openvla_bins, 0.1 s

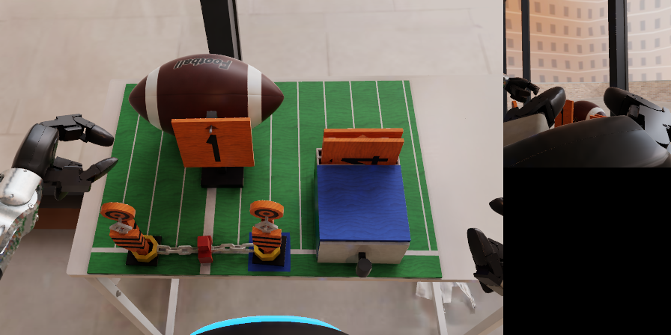R 271 59 581, -70 -72 1, 67 -64 37, 39, tips -14 59 130, -15 107 127, -48 44 59. L -194 -21 683, 89 -3 46, -29 -80 52, 26, tips 9 69 124, 10 103 130, 47 44 55. Camera 757, -5 -52 -85

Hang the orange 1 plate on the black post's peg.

128 128 128 128 128 128 119 128 128 128 128 128 128 128 128 128 124 132 123 132 133 116 86 128 128 128 128 128 128 128 128 128
